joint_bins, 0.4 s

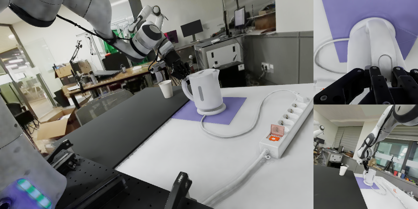R joints 32 57 -33 -85 -1 131 107, 704 -30 159, -1 -49 -87, 99 -9 4, 17. Camera 5 -420 382, 69 64 -35, 57 -77 -28

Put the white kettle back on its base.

128 128 128 128 128 128 128 1
